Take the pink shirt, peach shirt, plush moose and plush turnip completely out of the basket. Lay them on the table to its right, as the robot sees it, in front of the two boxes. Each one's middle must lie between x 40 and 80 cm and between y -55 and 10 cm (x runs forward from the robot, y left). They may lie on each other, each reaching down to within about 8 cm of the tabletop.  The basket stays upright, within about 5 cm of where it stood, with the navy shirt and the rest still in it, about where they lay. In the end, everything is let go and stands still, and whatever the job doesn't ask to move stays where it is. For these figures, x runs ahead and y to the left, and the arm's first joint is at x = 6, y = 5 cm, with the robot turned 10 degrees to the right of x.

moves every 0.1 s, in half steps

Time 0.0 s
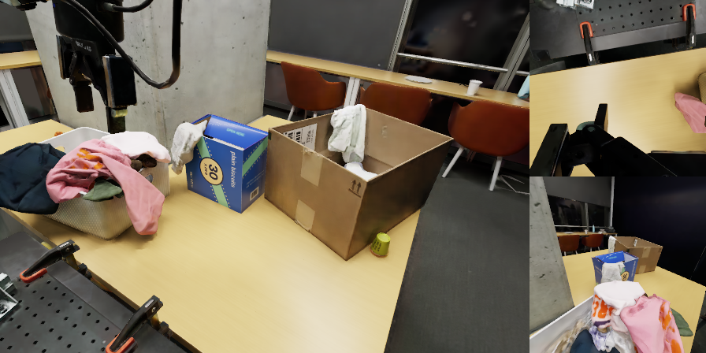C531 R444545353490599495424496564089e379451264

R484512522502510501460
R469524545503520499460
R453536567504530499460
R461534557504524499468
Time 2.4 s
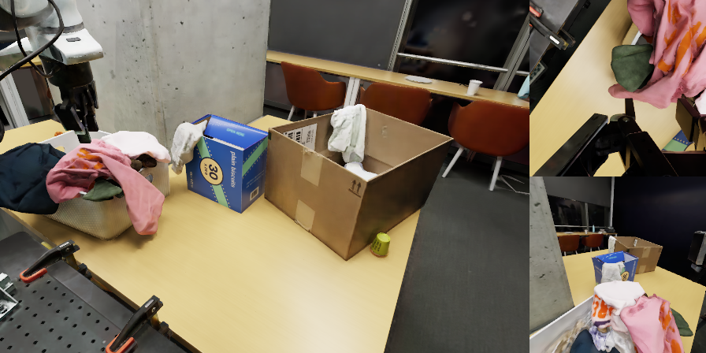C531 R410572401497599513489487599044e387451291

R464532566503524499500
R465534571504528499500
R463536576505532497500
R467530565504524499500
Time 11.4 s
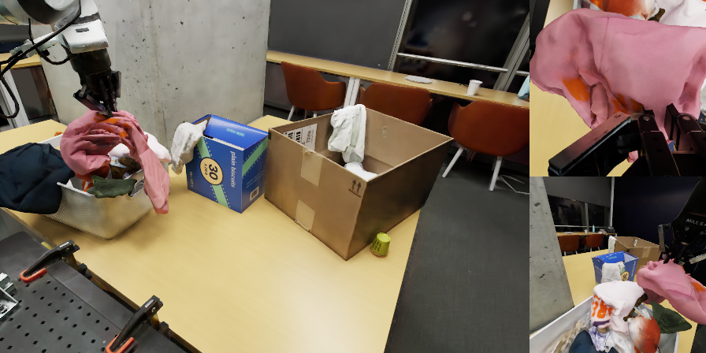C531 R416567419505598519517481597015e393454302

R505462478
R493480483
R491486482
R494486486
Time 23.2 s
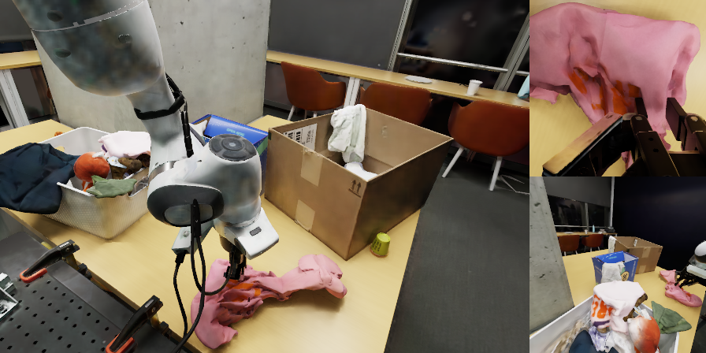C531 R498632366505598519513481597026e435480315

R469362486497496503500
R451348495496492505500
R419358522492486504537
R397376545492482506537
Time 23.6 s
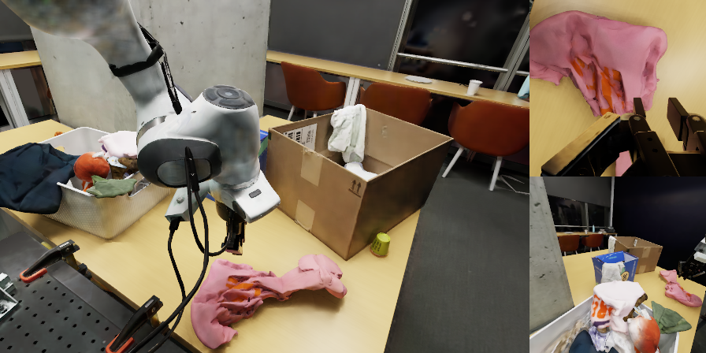C531 R494613369504598519508481598033e425469311

R391410553491482503534
R398438551491484503524
R412458545489486503514
R443476522491490503505
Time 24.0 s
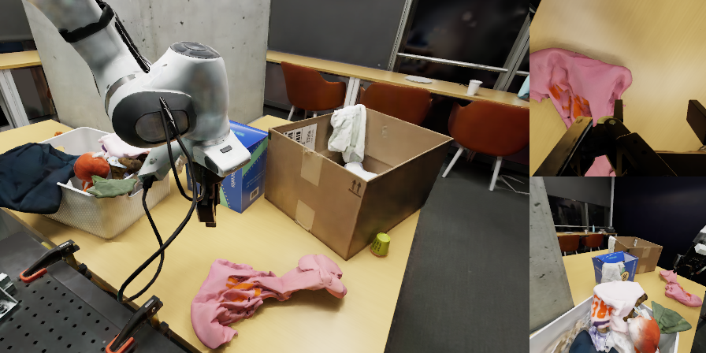C531 R479604380502598517499483599063e415463309

R448476523491492501500
R449474528491490501500
R440468537489488501500
R450470530491492501500
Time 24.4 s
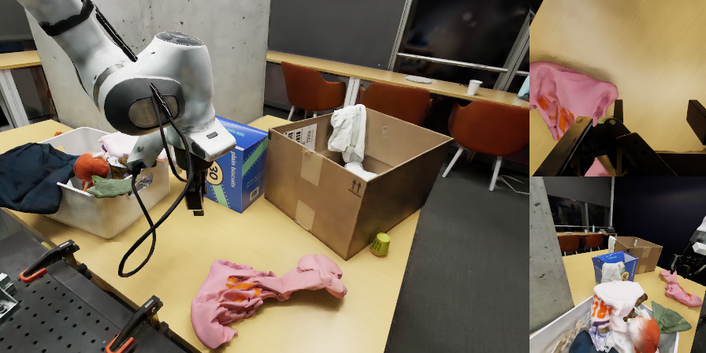C531 R471602386501599515493485599063e412462310

R449466536491492501500
R449466540491490501500
R445464547489488501500
R459470537492492499500
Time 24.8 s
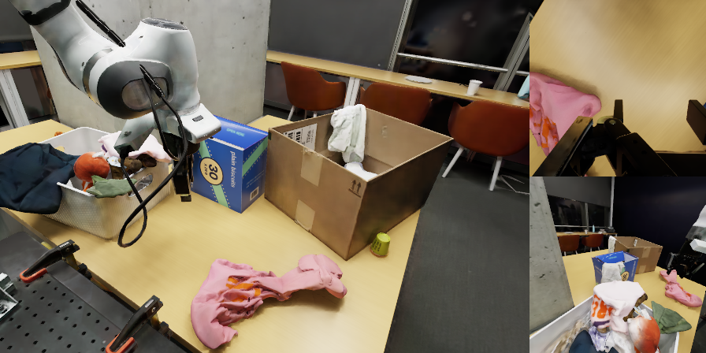C531 R463598393500599514487487598063e408461311

R455468542492492499500
R452468544490490499500
R444464551490488499500
R457470541490492499500
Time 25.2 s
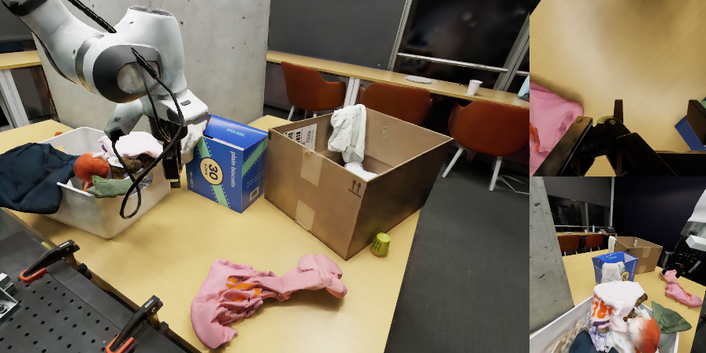C531 R455595401500599512481488597063e406461312

R455470542492492499500
R454470544490490499500
R450468551490490499500
R462472540490492499500
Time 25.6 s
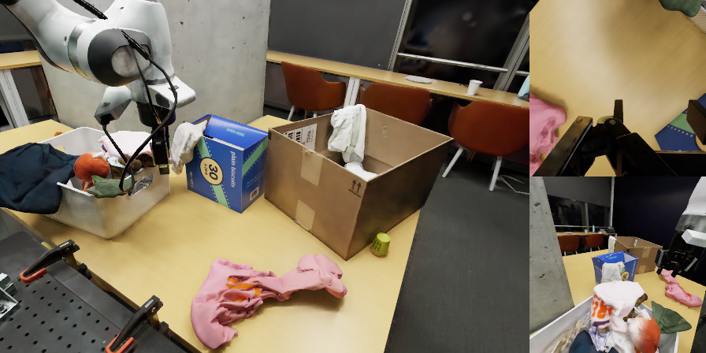C531 R446591409499599511475490596063e403461314

R460474546490492497500
R459476548490490497500
R453476556489490496500
R466484546490492497500
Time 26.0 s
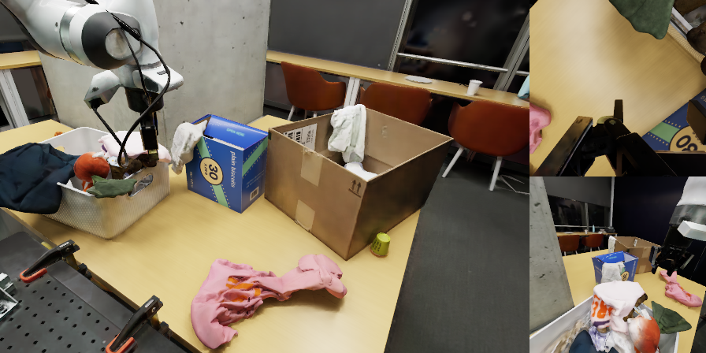C531 R438587416498600509469491595063e401462315

R465486552489492496500
R462488553489492496500
R455486561489490496500
R467490550490494497500
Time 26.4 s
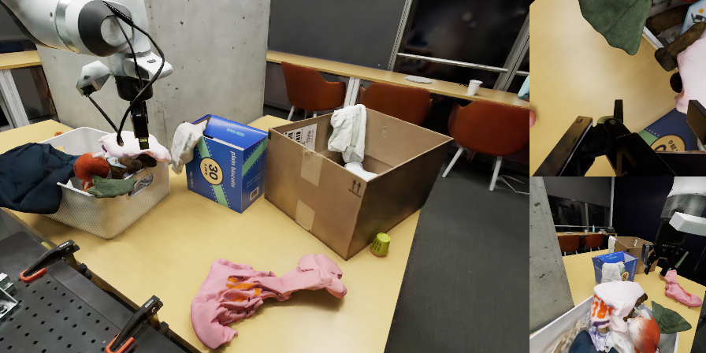C531 R430584423498600507464493593063e399463318

R464494554491492495500
R463498557489492494500
R455500563489490494500
R468502553489494494500
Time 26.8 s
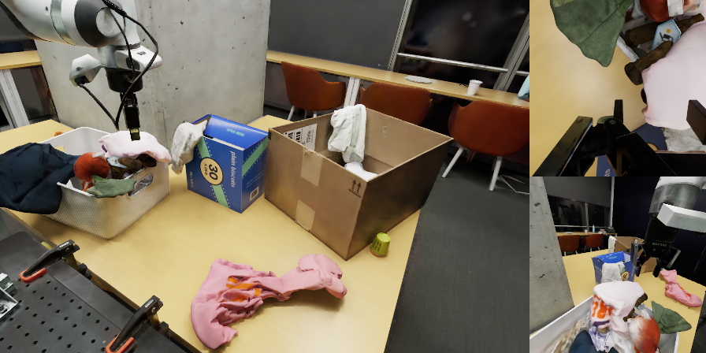C531 R421583431498600505458494590063e398466322

R465508556491492495500
R465514558489492494500
R460516561489492494500
R468516553491494495500
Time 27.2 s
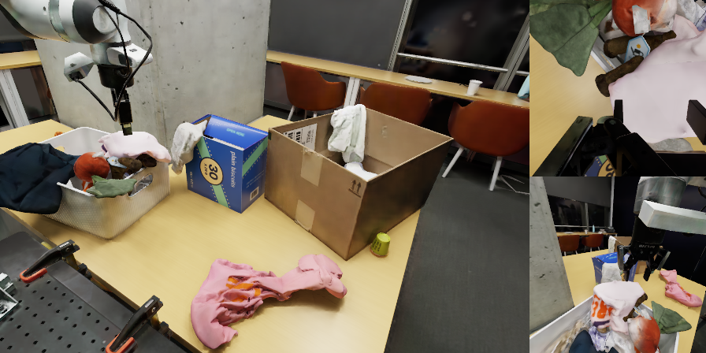C531 R413584438498600503452496588063e397469328

R474518548491496495500
R482516543493500496500
R488514538494502494500
R492512533494502494500
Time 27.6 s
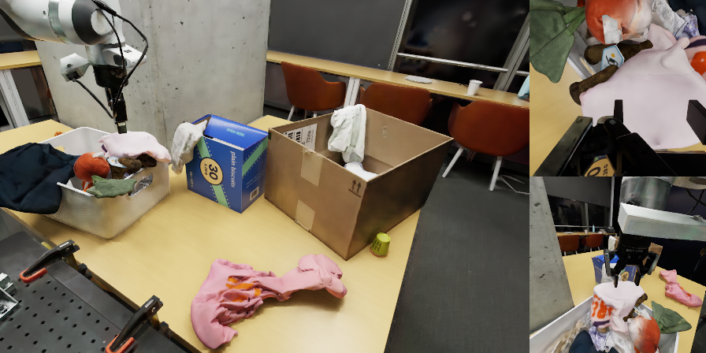C531 R407586444498600502450497587063e395473333

R495510528494502494500
R499510523494502494500
R502508520494502494500
R503508518494504494500
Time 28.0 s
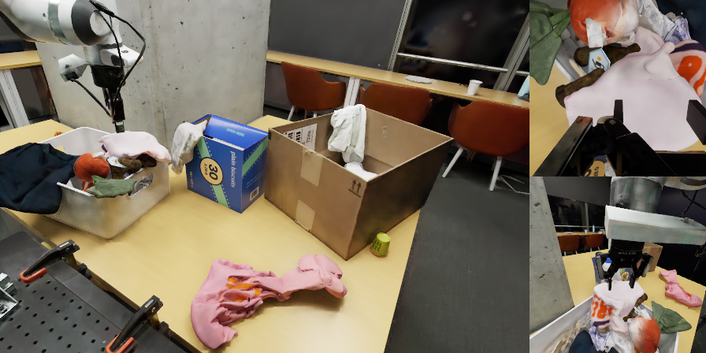C531 R404587447498600502449497586063e395476335

R503506518493504496500
R501506517493504496500
R506506513496504494500
R510506507496504494500
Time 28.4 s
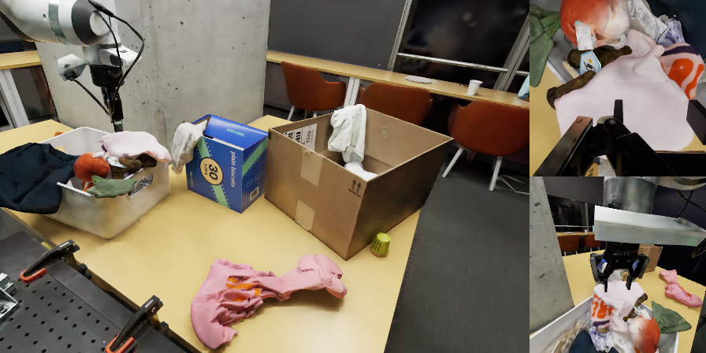C531 R402587449498600502449497586063e394477337

R513504504496504494500
R516504503496504494500
R516502503496504494500
R516502503496504494500
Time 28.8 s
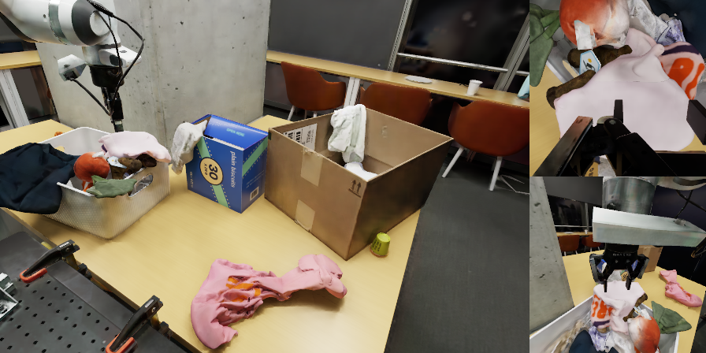C531 R403587449499600501449498586063e394478337

R514504502495504496500
R510502503
R506502502
hold
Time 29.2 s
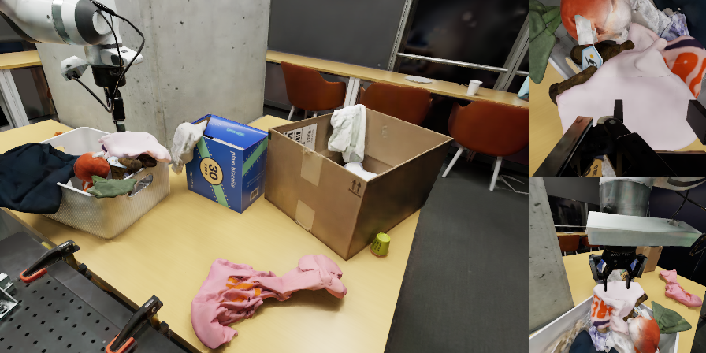C531 R404588450500600499450501587063e395479338

hold
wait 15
R499504497
R498510499
R498514499
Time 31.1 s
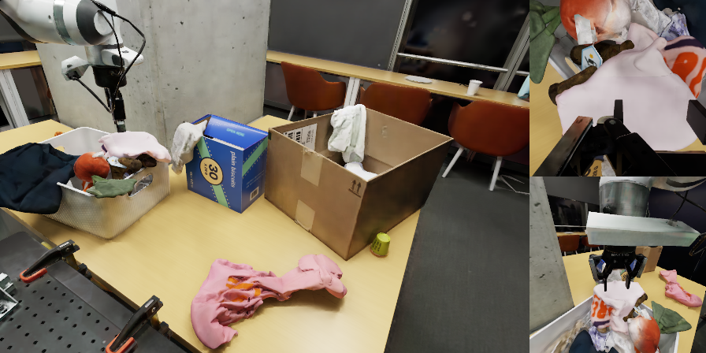C531 R404588450500600499450501587063e395479338

R497518501
R497522503
R496524505
R498526508
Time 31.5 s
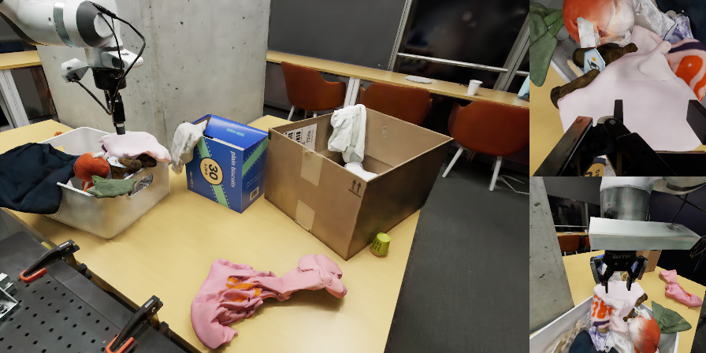C531 R404590449500600498450502587063e395480338

R496528511
R496528513
R498528514
R497530516
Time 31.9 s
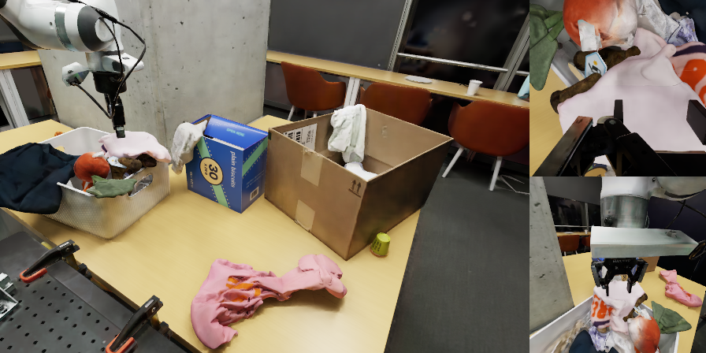C531 R404592448500600497450503587063e395481339

R497528516507500498500
R499530516507500498500
R499530516
R499528516
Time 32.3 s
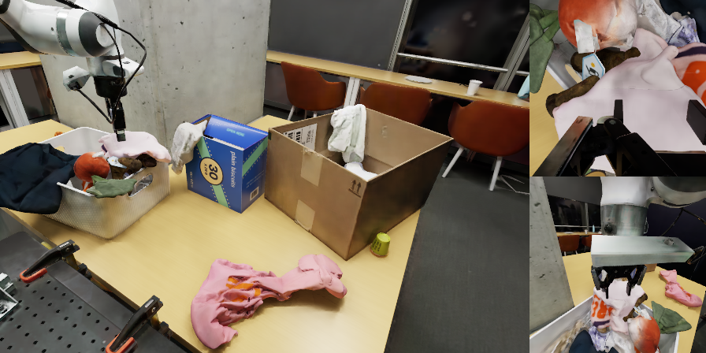C531 R404595448499600497450502587063e395481340

R499528516
R499530516
R500528515
R500530515
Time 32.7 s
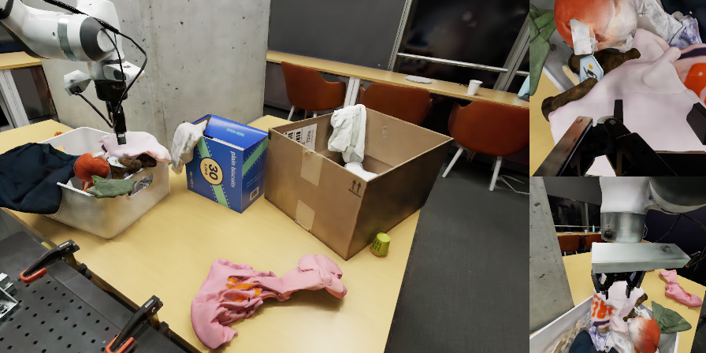C531 R404597448499600497450502587063e395482341

R500530515
R500528515
R500528515
R500530515
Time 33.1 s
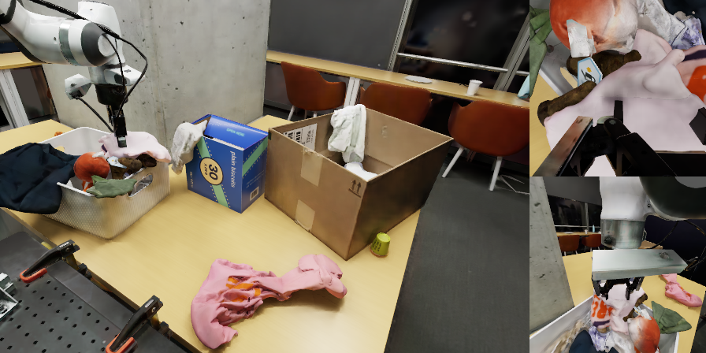C531 R403600448499600497450502587063e396483341

R501528515
R501530515
R501530515
R501530515
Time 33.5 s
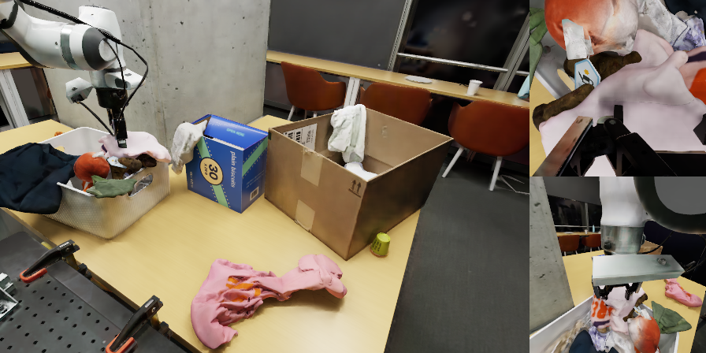C531 R403602448499600497450502587063e396484342

R501530515
R501532515
R502530513
R502534513
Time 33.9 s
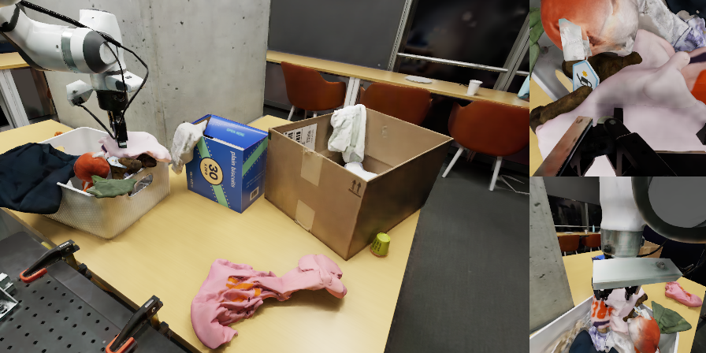C531 R403603448499600498450502587063e396485342

R502538513
R502540513
R500500500500500500500
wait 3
R500502500500500500460
R500502500500500500460
R500502500500500500460
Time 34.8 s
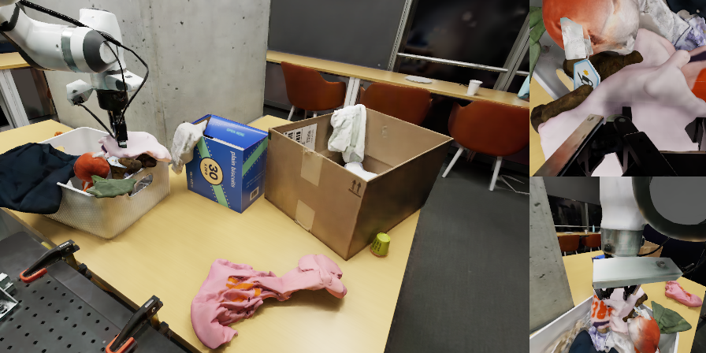C531 R404603448499600497450502587044e396485342

R498506499500500500460
R496508505502500501461
R494508504502500501472
R494508504502500501481
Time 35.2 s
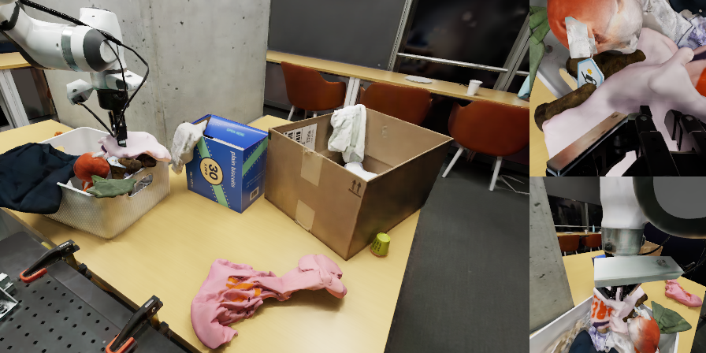C531 R404602448500600497450503587019e396485342

R494508504502500501482
R496508505502500501482
R496508505
R496508505
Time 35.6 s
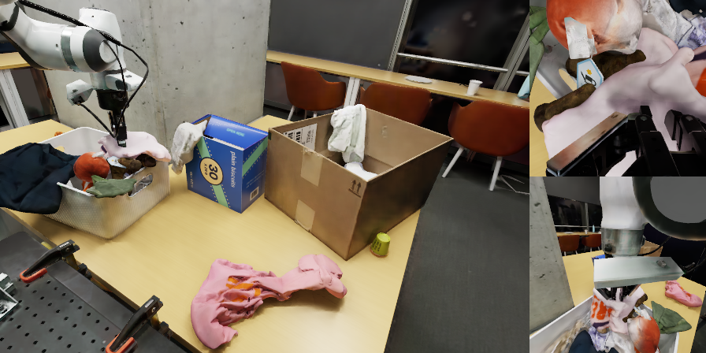C531 R404603448500600497450503587019e395485342

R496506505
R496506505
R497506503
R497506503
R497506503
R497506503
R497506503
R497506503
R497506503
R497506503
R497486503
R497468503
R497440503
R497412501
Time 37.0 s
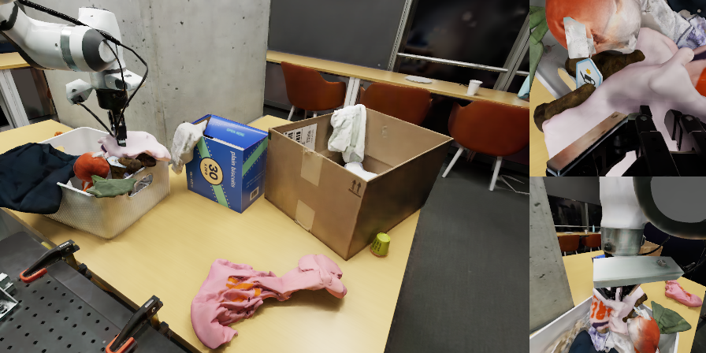C531 R404602448500600498450502587019e395484342

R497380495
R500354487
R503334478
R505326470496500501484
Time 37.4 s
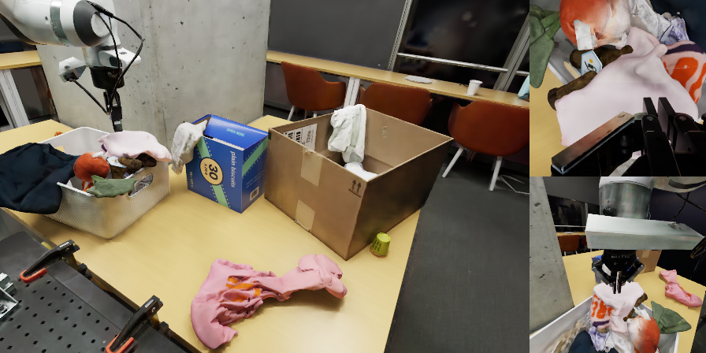C531 R403586449500600500450500587007e394478337

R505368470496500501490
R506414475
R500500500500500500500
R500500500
